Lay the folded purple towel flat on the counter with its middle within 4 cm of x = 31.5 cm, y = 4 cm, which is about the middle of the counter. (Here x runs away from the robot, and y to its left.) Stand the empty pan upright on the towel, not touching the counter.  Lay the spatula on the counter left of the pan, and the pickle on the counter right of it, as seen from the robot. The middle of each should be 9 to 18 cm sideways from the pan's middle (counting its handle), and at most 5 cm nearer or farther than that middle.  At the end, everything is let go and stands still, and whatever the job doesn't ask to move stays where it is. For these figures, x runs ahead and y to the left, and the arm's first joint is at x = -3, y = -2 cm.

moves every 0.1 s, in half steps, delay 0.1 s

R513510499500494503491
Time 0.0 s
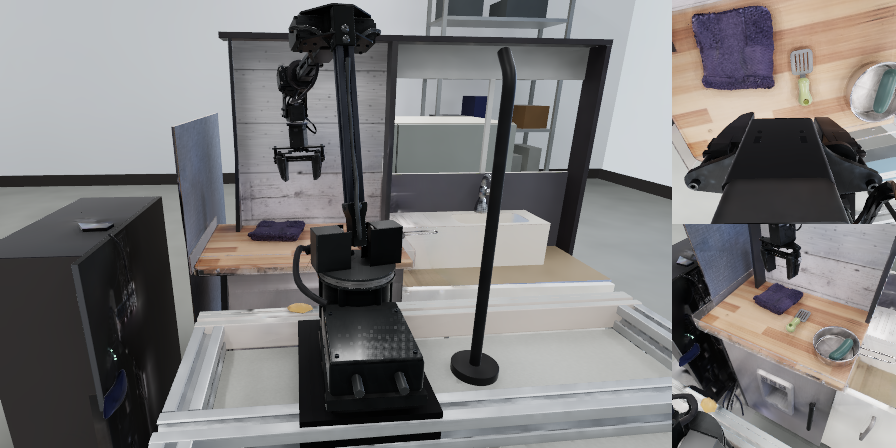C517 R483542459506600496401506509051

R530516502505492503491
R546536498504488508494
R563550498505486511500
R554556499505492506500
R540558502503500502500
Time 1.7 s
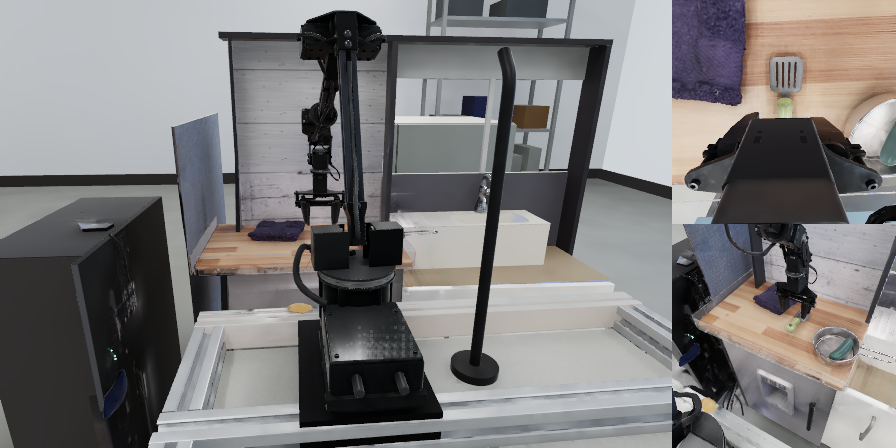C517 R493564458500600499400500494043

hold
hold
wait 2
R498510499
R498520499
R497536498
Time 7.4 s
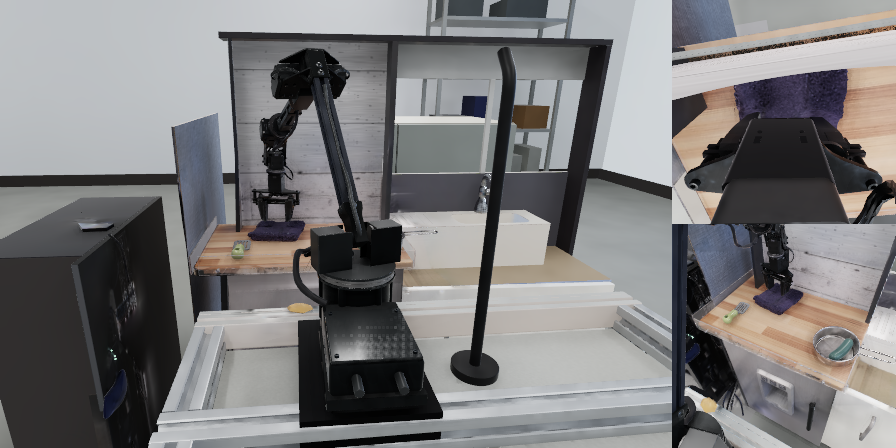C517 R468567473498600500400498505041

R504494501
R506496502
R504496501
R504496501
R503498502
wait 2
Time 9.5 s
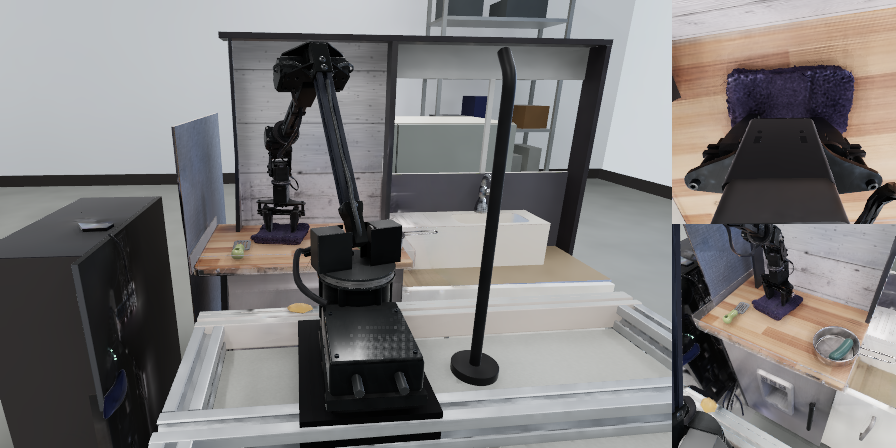C517 R472572468498600503400498503041

R550510450
R549510451
R536510462
R527510468
R515512479
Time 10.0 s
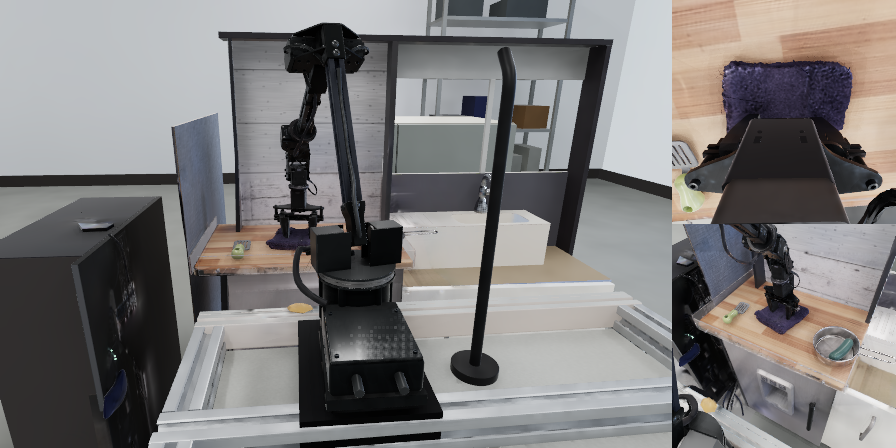C517 R482572459499600503400499502041

R509510484
R505512489
R505512489
R504512488
R504512488
R504510491
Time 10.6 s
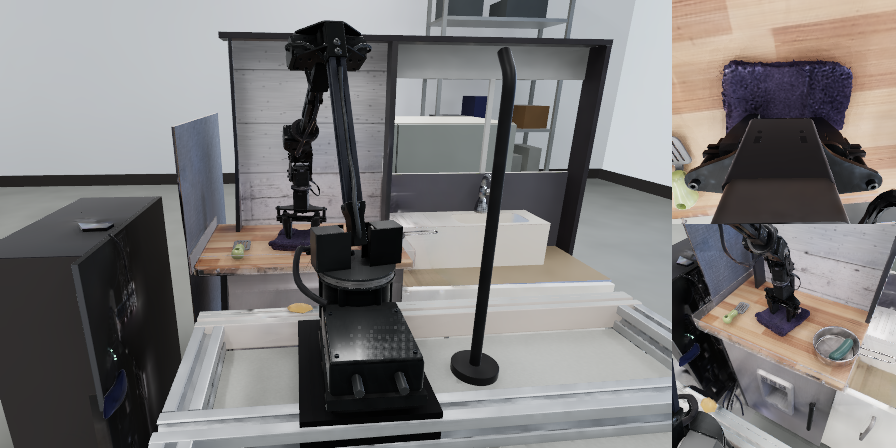C517 R483572458499600503400499503041

R503508492
R502506494
R503506492
R505492493497500500493
R505476493497502500493
R522454493498504496495
R536432498502504494500
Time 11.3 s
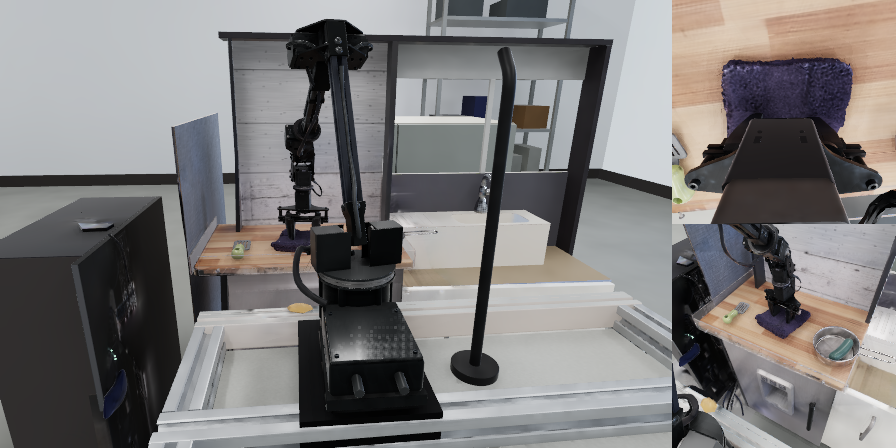C517 R484572456500600499400500504036

R562436502504508491500
R584446503506512485500
R596472499503514482500
R594488498503514482500
R573498497502512487500
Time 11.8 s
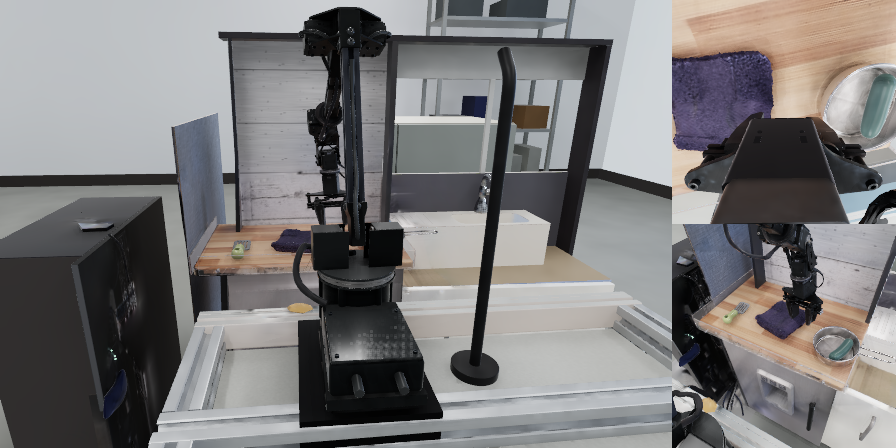C517 R502564454510599496401510511035

R553504501502508490500
R525498506503504495500
R509494509
R500492510
R499492509
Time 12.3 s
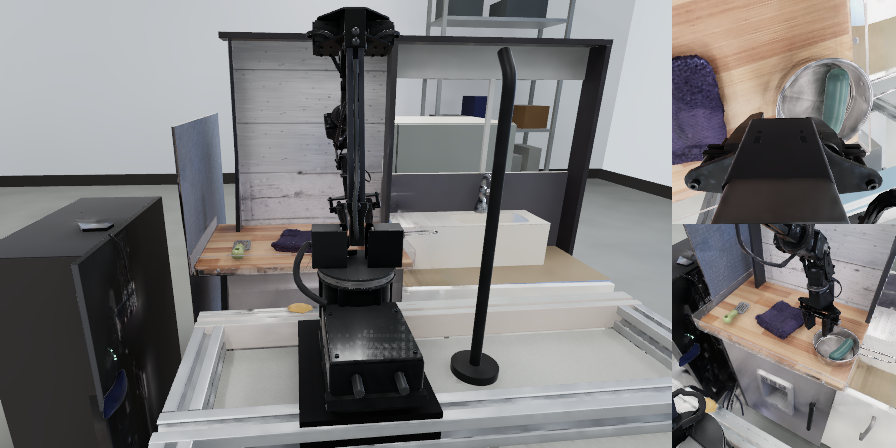C517 R511564453515599494403516516035

R498492510
R499492509
R497492508
R498496506
hold
R499506502
R497514500
R496526499
R496534499
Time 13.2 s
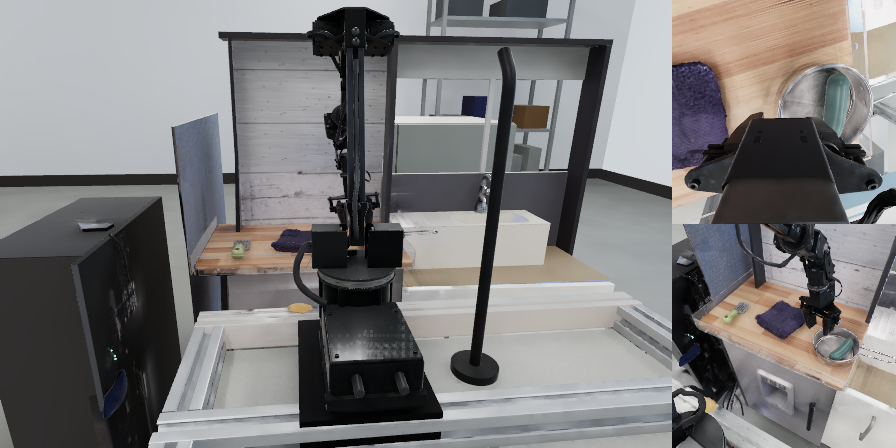C517 R511565454515599498403515517035

R496536495
R498530496
R500518497
R500510497
R500504497
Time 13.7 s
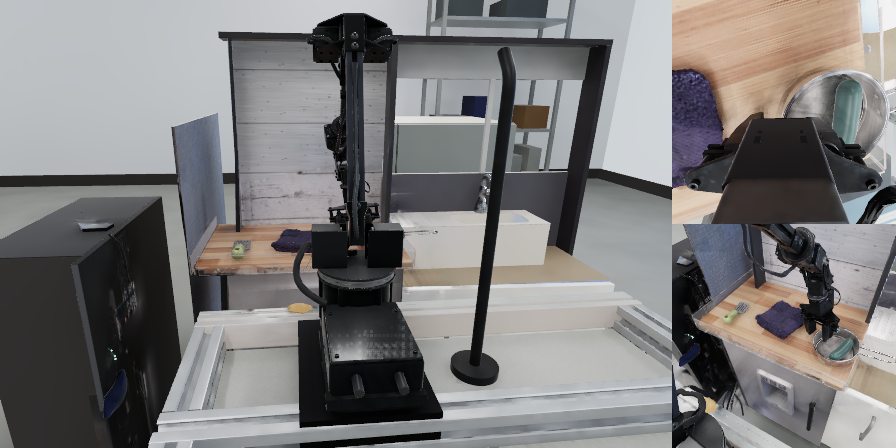C517 R511570455515599498403515518035

R498504496
R498504496
hold
hold
hold
R498500499498498499465
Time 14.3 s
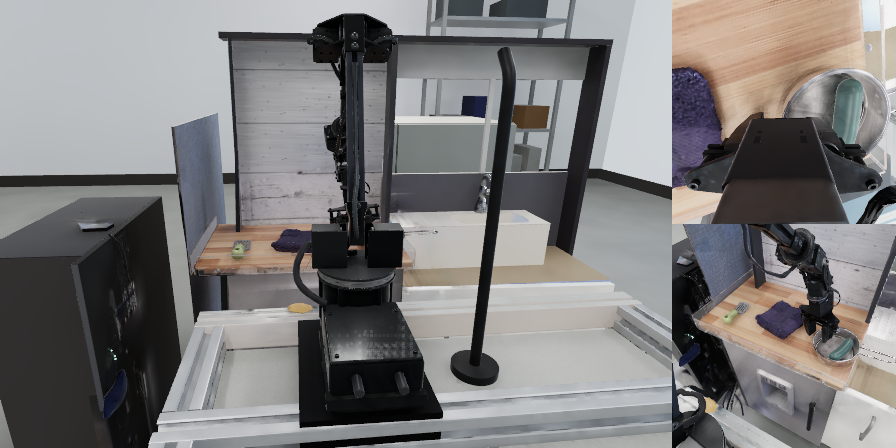C517 R511570454515599497403516518035

R499500502500500500465
R499500502500500500479
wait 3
R498484499
R497468500
R495446504
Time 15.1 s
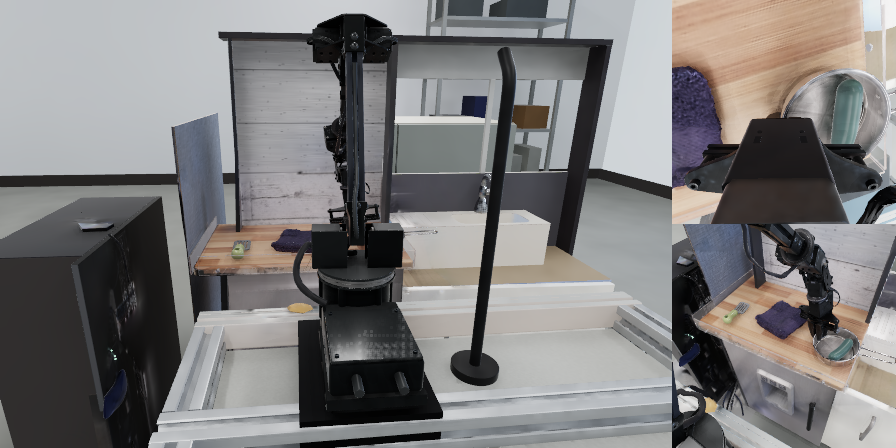C517 R511570454516599496403516517005

R493432503500502500496
R467430519506516499496
R443442526507528500496
R410468534504540501496
R391486536503550502496
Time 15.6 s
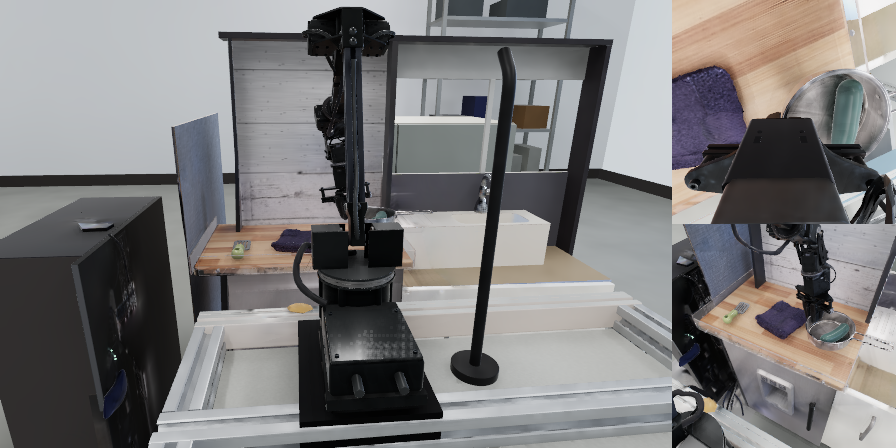C517 R505558456517598493408519533005

R385496539500552503496
R385506534498550503496
R403520530499542502496
R419534524499534502496
R453546511497518500496
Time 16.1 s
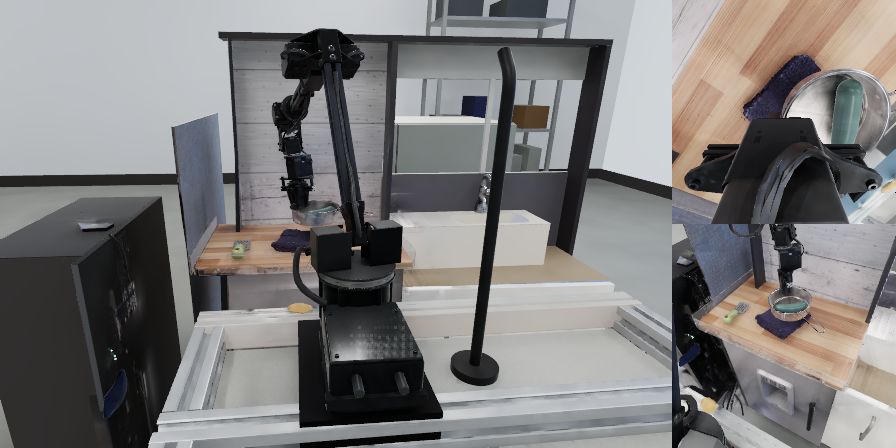C517 R480559465512599488432517571005

R479550505497506500496
R493538500
R497528500
R497514500
R499504502
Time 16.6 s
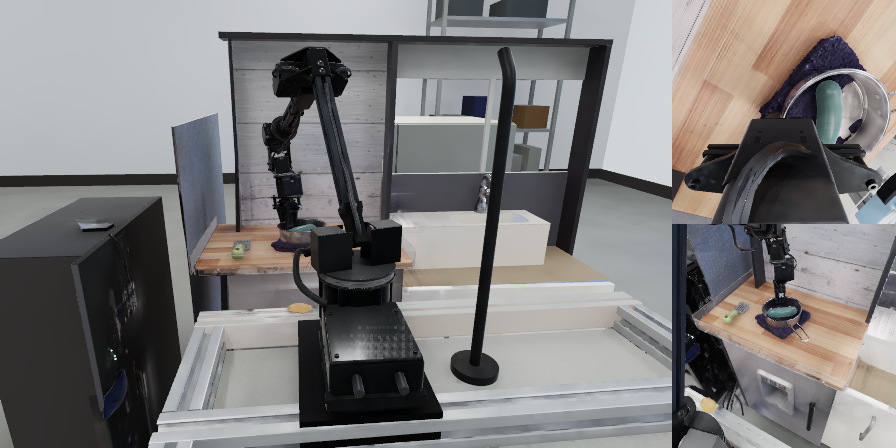C517 R476568466512598486436519575005

hold
R498498503
hold
R499496502502500504536
R500496500500502503536
R503482500500500500527
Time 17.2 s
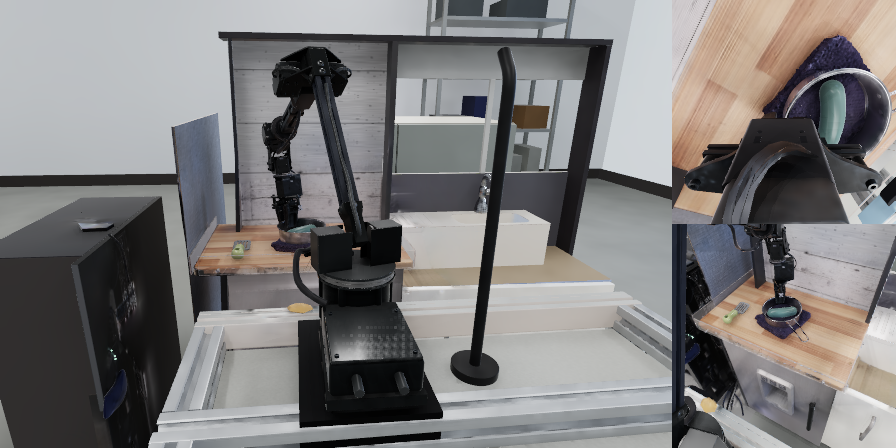C517 R476568466511599487436517575022

R504472498500500500508
R513456492503500502500
R521444488507500505500
R530454472512498511500
R539474462516498516500
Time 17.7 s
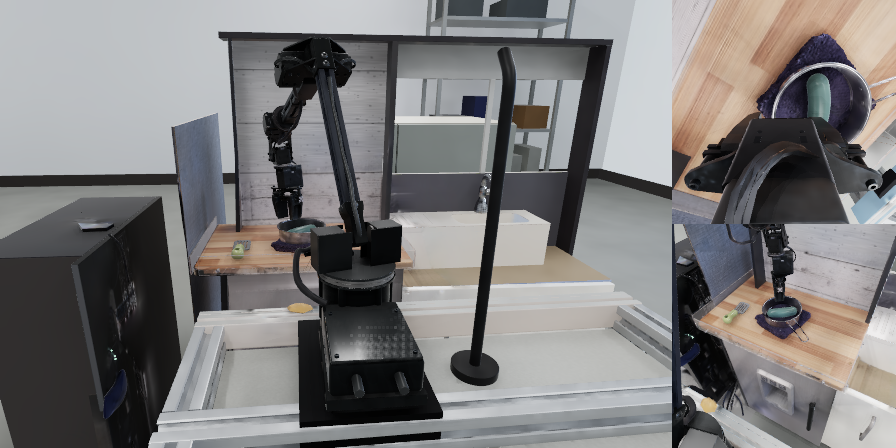C517 R477562463509599489435514575039

R540494464517500514500
R533502474515502510500
R519500487508500506500
R509496494
R504494501
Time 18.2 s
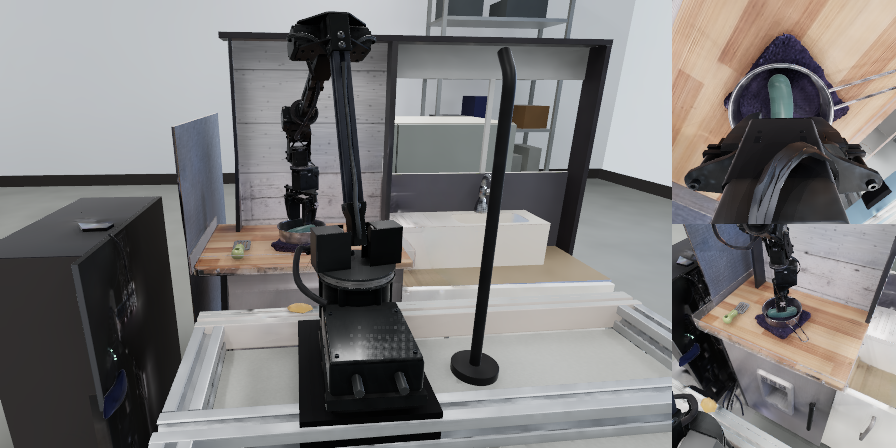C517 R483562457501600498434502575039

R504496501
R504498501
R504498501
hold
hold
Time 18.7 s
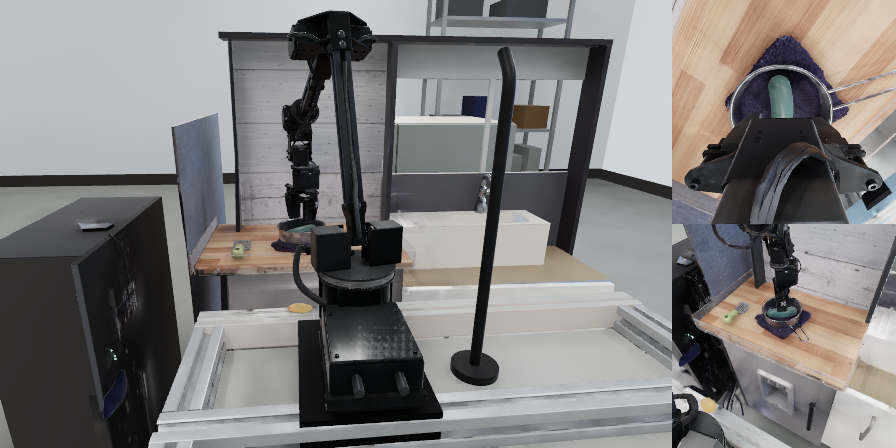C517 R483562457500600499434501575039

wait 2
R500510500
R498520499
R500538497
R500548497
R501544496
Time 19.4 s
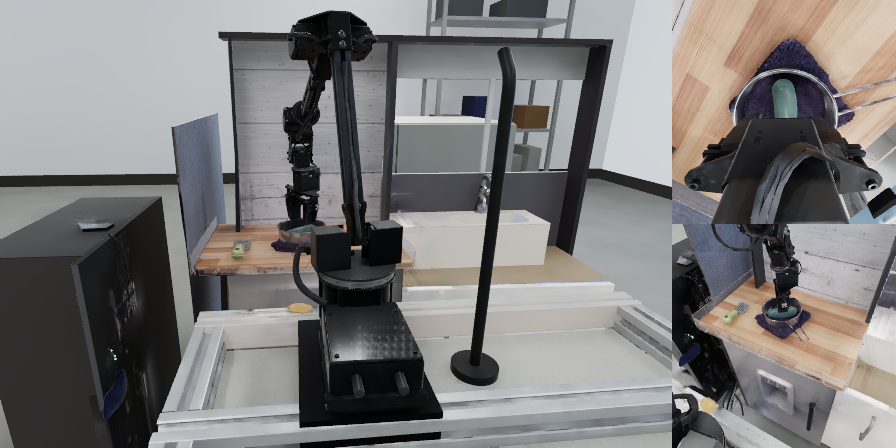C517 R483564458499600503434497575039

R500540493
R500524497
R500512497
R498506499
R498504499
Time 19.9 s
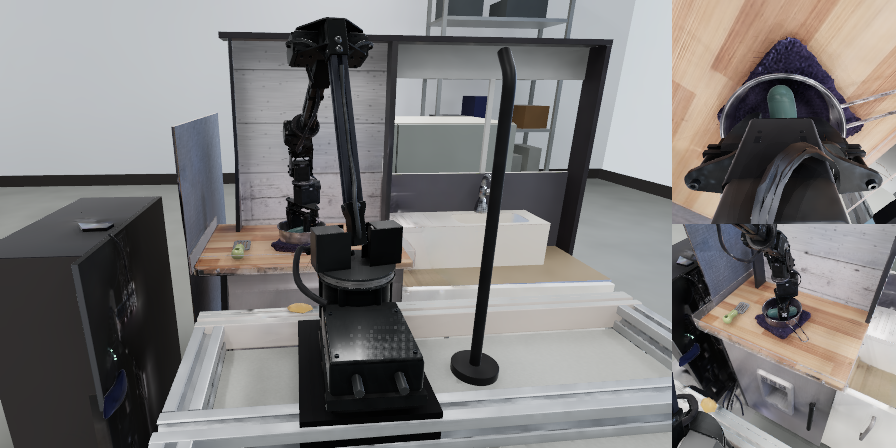C517 R483569457499600501434499575039

R498504499
R498504499
R500504497
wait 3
R500500500500500500461
R500500500500500500461
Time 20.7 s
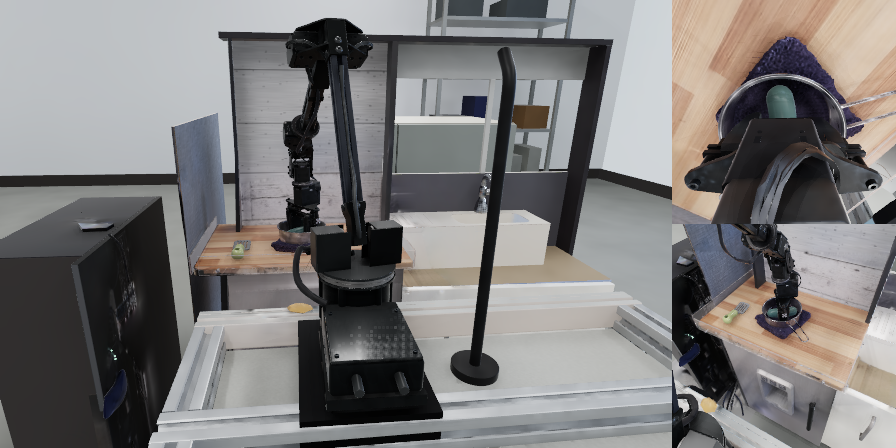C517 R484570457500600501434499575033

R498502499500500500474
R500500500500500500479
R500500500500500500479
R500500500500500500479
R500486500
R500470500
R500446500
R503434500
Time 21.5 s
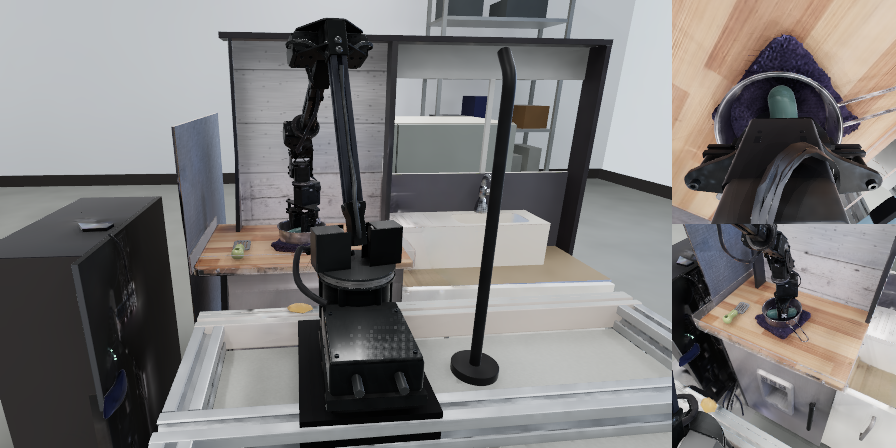C517 R484569456500600498434502575022

R528436502
R550448501
R587470498
R610484497
R625504493500508500490
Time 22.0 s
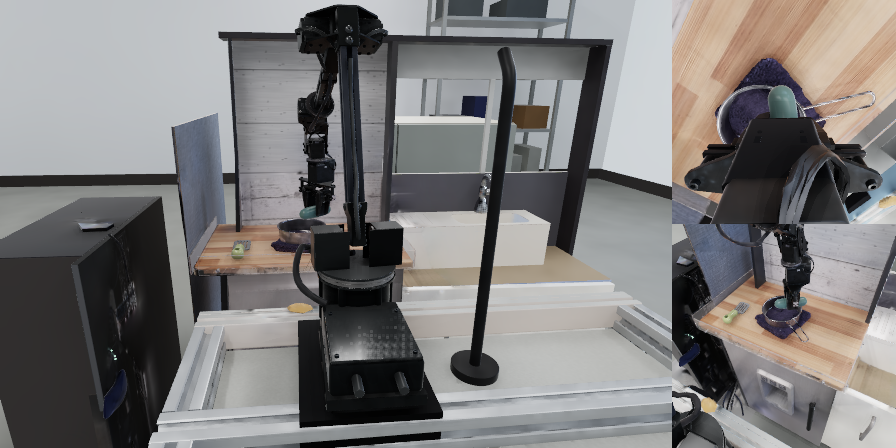C517 R494558456500600500431500573022

R626516491500508500490
R611534492500508500490
R595548494500506500490
R561554494
R535564493
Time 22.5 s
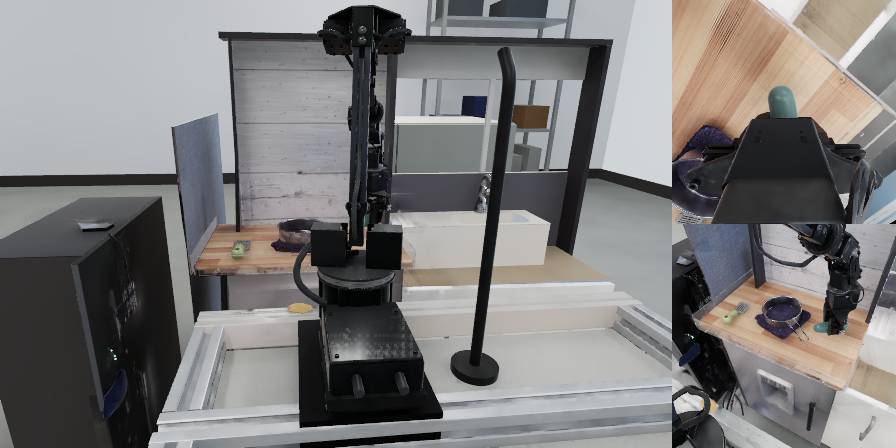C517 R518564456500600502433499574022

R513548495
R503536495
R504516498
R504506498
hold
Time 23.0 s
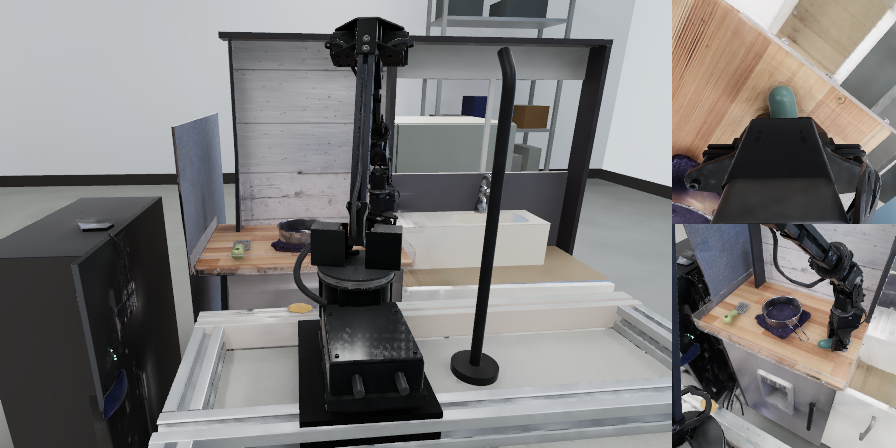C517 R521573455500600500433500575022

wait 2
R503498500500502500521
R503496500500502500521
R504476501500500500518
R503456502
R502430497
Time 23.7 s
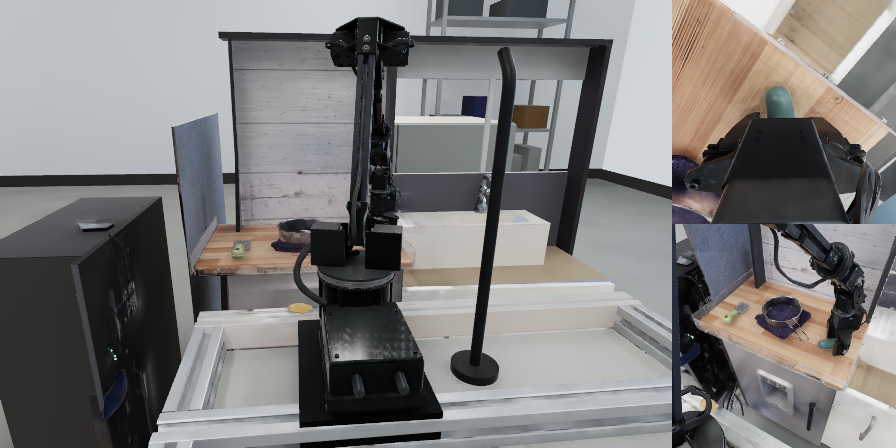C517 R521572454499600498434501575042

R505410493
R506418499506500499500
R505436503507500497500
R503464502
R500482503
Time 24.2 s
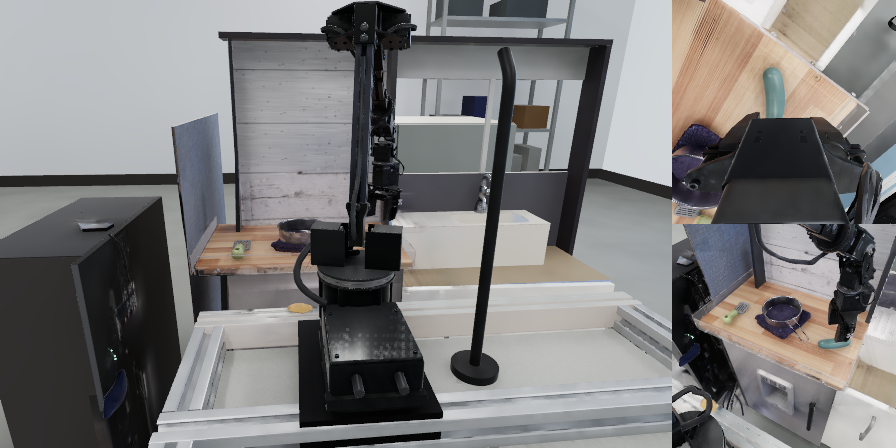C517 R521558452498600498434500575042

R502490501
R502492501
R502492501
R502492501
R500492503
R500496500
hold
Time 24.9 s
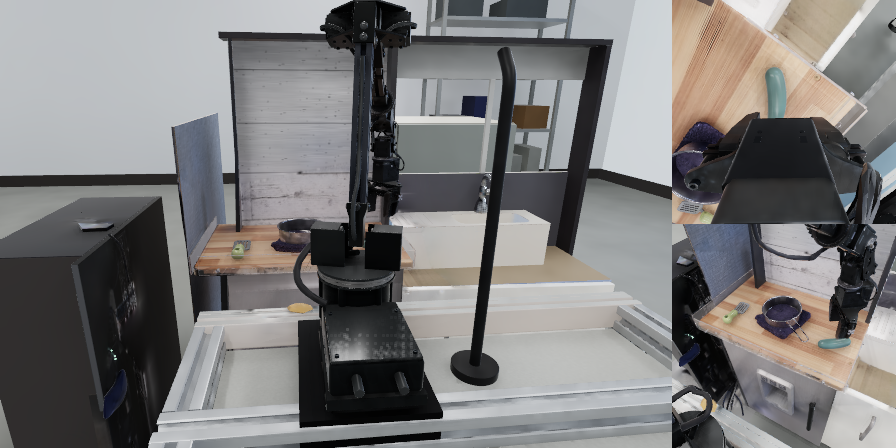C517 R521557453498600499434499575042

hold
hold
hold
hold
hold
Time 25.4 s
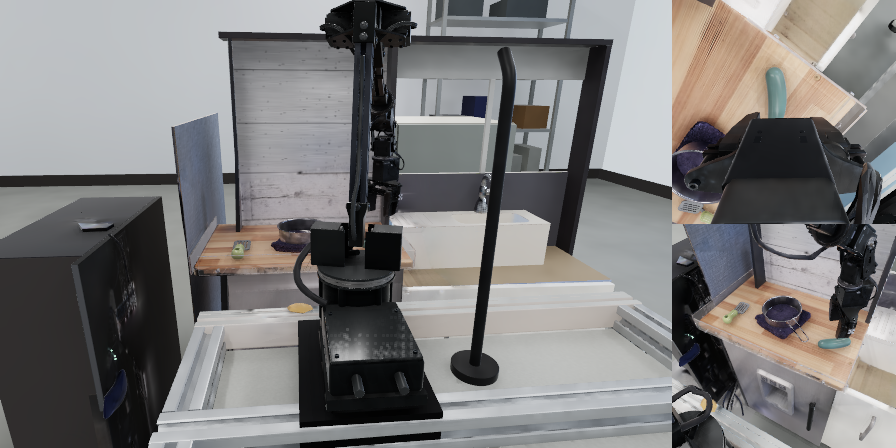C517 R521557453498600499434499575042

hold
hold
hold
hold
hold
